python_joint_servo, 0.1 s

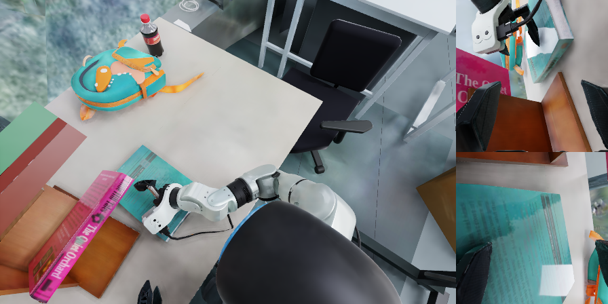R joints -50 -15 56 -9 -31 55 26, 348 61 68, 74 47 -49, 59 -9 80, 79. L joints 43 57 23 -18 51 -45 23, 170 180 85, 71 -67 -24, -17 17 -97, 67. Camera 86 30 672, 29 -32 -90, -74 -67 0
right.servo_j([-0.876, -0.267, 0.975, -0.161, -0.541, 0.966, 0.448])
right.gripper.move(0.079)
left.servo_j([0.759, 0.997, 0.393, -0.318, 0.897, -0.791, 0.399])
left.gripper.move(0.067)

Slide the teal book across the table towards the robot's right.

right.servo_j([-0.841, -0.309, 0.982, -0.208, -0.530, 0.981, 0.478])
right.gripper.move(0.080)
left.gripper.move(0.068)
